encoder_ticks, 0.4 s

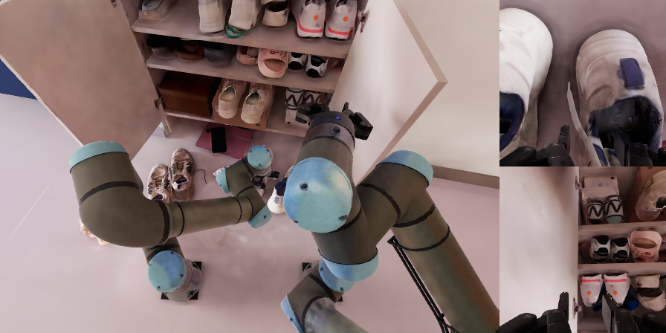R joints 132 -128 96 -108 -146 36, 245 -169 685, 87 -32 -37, 35 94 0, 35. L joints -330 -87 127 -145 -76 -39, 412 -49 116, 34 -9 -94, 32 95 2, 45. Camera -139 7 1063, 53 0 -85, 1 -100 0
3550,586,3144,823,391,2455,35,-1707,1055,3496,395,1181,1605,45

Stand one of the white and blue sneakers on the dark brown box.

3550,586,3144,823,391,2455,34,-1705,1084,3510,354,1181,1606,45
